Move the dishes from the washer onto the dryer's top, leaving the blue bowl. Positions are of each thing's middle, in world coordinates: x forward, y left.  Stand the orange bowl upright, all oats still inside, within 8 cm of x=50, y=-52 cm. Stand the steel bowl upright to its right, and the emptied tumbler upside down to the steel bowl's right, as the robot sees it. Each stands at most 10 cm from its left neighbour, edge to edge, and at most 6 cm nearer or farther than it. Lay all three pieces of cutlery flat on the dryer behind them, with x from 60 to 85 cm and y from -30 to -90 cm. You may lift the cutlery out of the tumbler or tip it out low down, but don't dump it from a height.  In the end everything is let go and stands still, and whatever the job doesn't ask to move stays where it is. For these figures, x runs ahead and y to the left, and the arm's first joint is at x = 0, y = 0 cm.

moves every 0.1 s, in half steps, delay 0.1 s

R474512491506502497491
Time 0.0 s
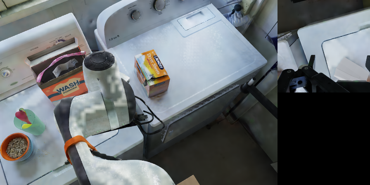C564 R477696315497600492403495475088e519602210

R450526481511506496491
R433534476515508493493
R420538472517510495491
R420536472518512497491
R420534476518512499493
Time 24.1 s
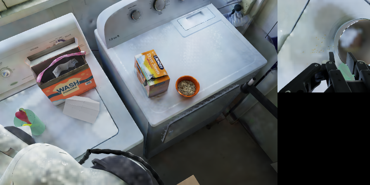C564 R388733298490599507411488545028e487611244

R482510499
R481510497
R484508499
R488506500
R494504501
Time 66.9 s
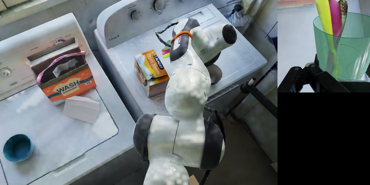C564 R553727422471584546483448584073e526640286

R538550554508490468490
R531546547507492470490
R524538544507492472490
R522534541506492475490
R517532538506492477490
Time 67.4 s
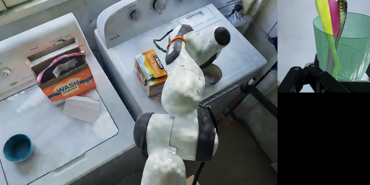C564 R562736427484586548474450583073e526649291

R514528534506492479490
R510524533505492481490
R507520529505492483490
R505518530505492483490
R503514528505492485490
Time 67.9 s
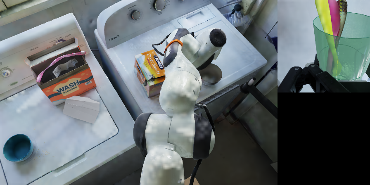C564 R565741429490587548471451582073e526654293

R503514526503492485490
R502514524503492485490
R500510522504492487490
R496506523504494489490
R494504521504494489490
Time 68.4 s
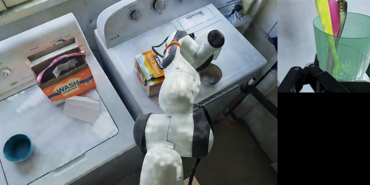C564 R567744430493587548469452582073e526657294

R493502519504494491490
R493500519504492491490
R493500518503492491490
R493502516503494493490
R494502511501496496490
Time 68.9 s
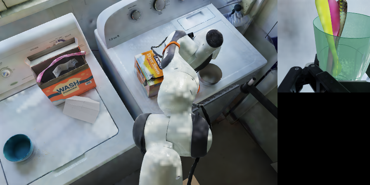C564 R566744431494587549466452581073e525658294

R497502507
hold
R504498501
hold
hold
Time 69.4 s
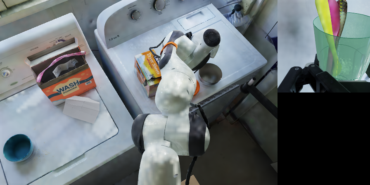C564 R566744433496587549464453580073e524660295

hold
hold
hold
R495504497506500491490
R493508495511500480490
R488512492515500471490
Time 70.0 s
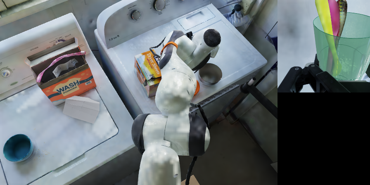C564 R567744433497586551463452579073e524660295

R481516485514500467490
R480510479514500463490
R486502476514500463490
R498492476513502461490
R508486478513502461490
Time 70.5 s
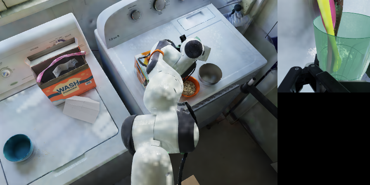C564 R565746435514578560453452574073e517660295

R539484491512502465490
R564486503510502468490
R569490508508502474490
R579490518506502479490
R579490532505502481490
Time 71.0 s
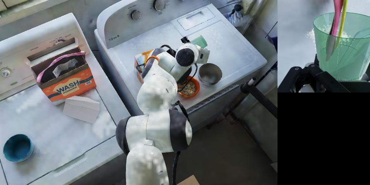C564 R573744434529570565447455572073e513662296

R570492536505502485490
R577494541505502485490
R577500543504502487490
R566502541503502491490
R564498541503502491490
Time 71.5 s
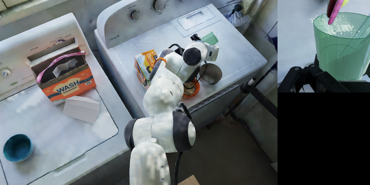C564 R587742438537565566444458572073e519672298

R562492540503500491490
R543494533503500493490
R532480529501498494490
R521466525501494494490
R511442518499490492490
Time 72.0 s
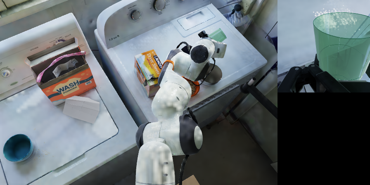C564 R597740443540562568442460571073e526681298

R506424511496488491490
R503440506495490493490
R500460500493492497490
R497480496494496501490
R499494494492498501490
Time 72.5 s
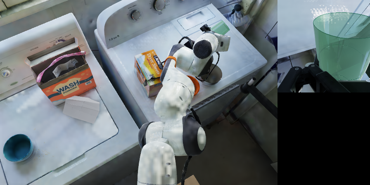C564 R598731446539559570437461567073e528680298

R501500492492498501490
R501498492494498501490
R501496494
R501496494
R501498494
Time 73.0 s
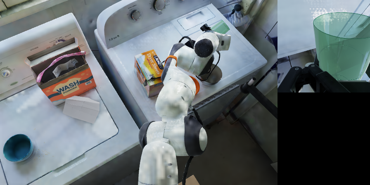C564 R598730446538561570436462567073e529679297

R499500494
R499502496
R500504498
hold
hold
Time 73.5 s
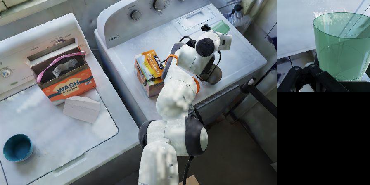C564 R598730445538562569437463568073e529677297

hold
hold
hold
hold
hold
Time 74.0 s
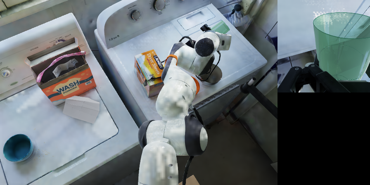C564 R598730445538562569437463568073e529676297

hold
R497458494492488501490
R492418487486474503490
R489380475479460506490
R490352465475452509490
R491358459477452508490
R490376455481454508490
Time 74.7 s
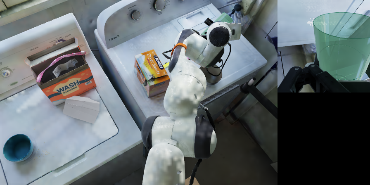C564 R597715443526568569425469559073e532665295

R494402454485458505490
R498422454488458502490
R508428452492458499490
R515428450494458501490
R523426447498458500490
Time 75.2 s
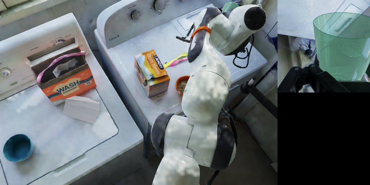C564 R598695436507574567412472539073e538650288

R528422444502458502490
R536424443509458503490
R541428444513458504490
R548438442517458505490
R554448441523458506490
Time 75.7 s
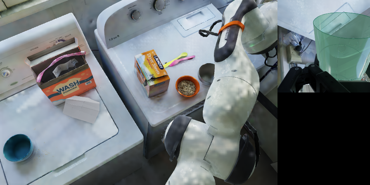C564 R604682425490574567405473515073e547643280

R561466444532462506490
R565480445538464507490
R564510452544470508490
R560534459548474509490
R553558470552482509490
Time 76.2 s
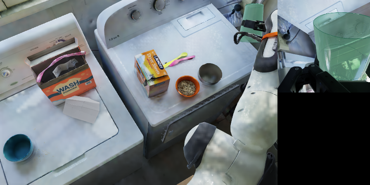C564 R615679414472560575405471488073e557642273

R547572481552488507490
R543582490552494505490
R542584496550500505490
R543586502549504503490
R546586506549508501490
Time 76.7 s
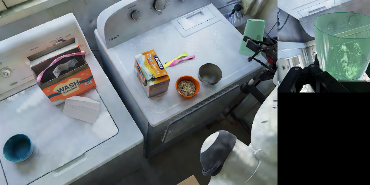C564 R620693410461534586409474469073e566646268

R548588506547510500490
R548588506547512500490
R548588506547512500490
R545586504549512499490
R546584506550514497490
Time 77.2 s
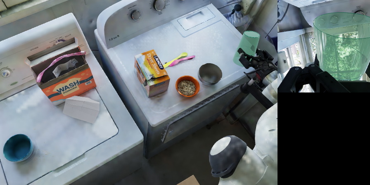C564 R621712411463512592408483465073e574659268

R548582508552516497490
R543582514550522497490
R540576519546526498490
R538568520540526497490
R539548513532522498490
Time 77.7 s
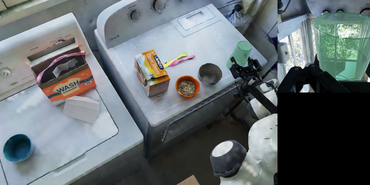C564 R621728413469489594405495468073e578677269

R540538509524520500490
R540532507518518499490
R538528507514516499490
R536520506510512500490
R533520502508510501490
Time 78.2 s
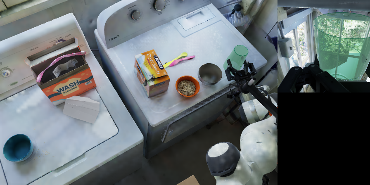C564 R621736415475480595403499475073e577688270

R535520500508510501490
R534522498506510501490
R532524496506508501490
R532520496507508503490
R531520494507508503490
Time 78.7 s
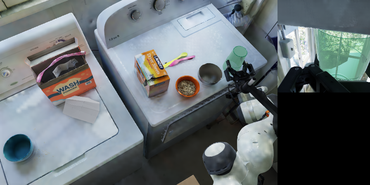C564 R621739416476479595403500476073e575692271

R530520495506508501490
R530516495504508501490
R530512495504508501490
R530508495504506501490
R530508495504506501490
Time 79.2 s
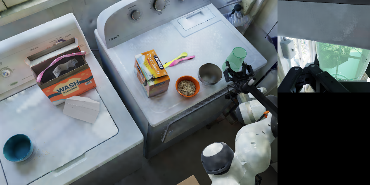C564 R621740416477478595403500476073e574695272

R530508495504506501490
R527510493505506503490
R525508493505506503490
R521502494
R516500497
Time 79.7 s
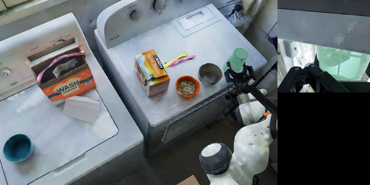C564 R623741415479476595402499478073e574698272

R510500500
hold
hold
hold
hold
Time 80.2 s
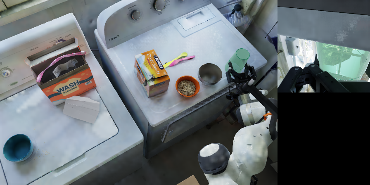C564 R625741415480475595402500479073e573700272

hold
R498502500500500500515
R498504500500500500515
R498504500500500500515
R498504498500500500507
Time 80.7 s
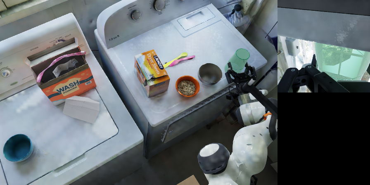C564 R625742415480475595402500479084e573699272

R500492490
R503480481
R504470469
R504460457
R506452442495496497500
R506446430493494495500
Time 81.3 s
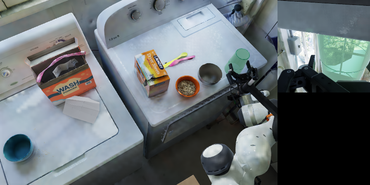C564 R627740413481476595402498480088e575696270

R509454415487488494500
R509466403478482492500
R507478395472478493500
R507486391464474492500
R504488389458470491500
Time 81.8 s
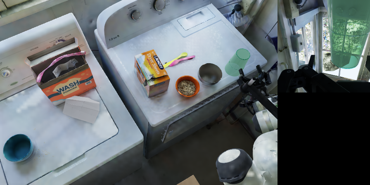C564 R635734401476484596403499476088e582682263

R494482399453470488500
R484472411449470487500
R465456433447472485500
R450442448446474483500
R433432467448476483500
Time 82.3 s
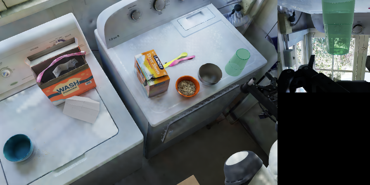C564 R639729387462512592408497462088e583667259

R425428479448480481500
R415420491447484479500
R410412498447488477500
R409408504447490475500
R410406508449492475500
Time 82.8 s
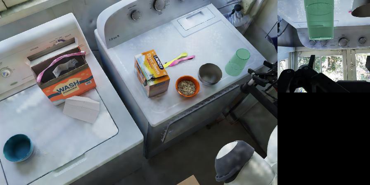C564 R628711390454541579413495452088e573648262

R434440496462496480500
R461476485475500486500
R487510474486500492500
R500530465491500496500
R504532467491500497500
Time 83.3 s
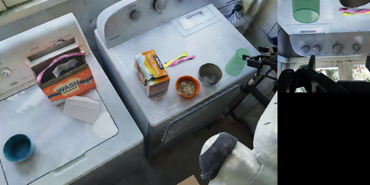C564 R617698394456557570413495450088e563638264

R499526474493500497500
R496520476
R494514481
R495506485
R494498491
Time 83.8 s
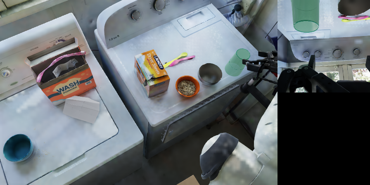C564 R618702391457560568413494451088e563637264

R495496495
R498496498
hold
hold
R503504504
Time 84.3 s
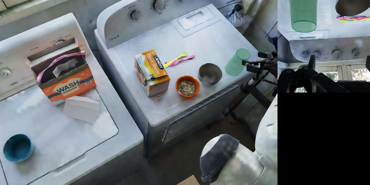C564 R617701390457560568413494451088e563636263

R503502504
R503502504
R503502504
R503502504
R503502504
R503502504
R503502504
R503502504
R503500504
R503500504
R503500504
R503498504
R503498504
R503498504
R501498504
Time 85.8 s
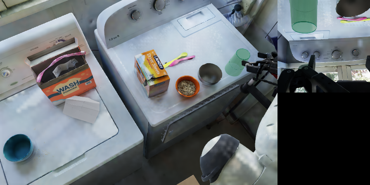C564 R618702390457560568413494451088e563636263

hold
hold
hold
hold
hold
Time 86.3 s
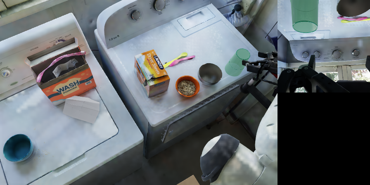C564 R618701390457560568413494451088e563636263

hold
hold
hold
hold
hold
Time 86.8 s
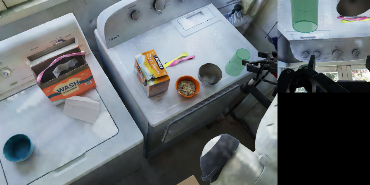C564 R618701390457560568413494451088e563636263

hold
hold
hold
hold
hold
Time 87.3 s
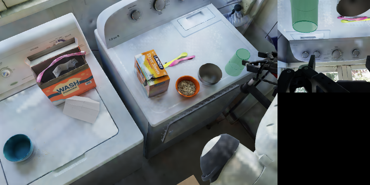C564 R618701390457560568413494451088e563636263

done
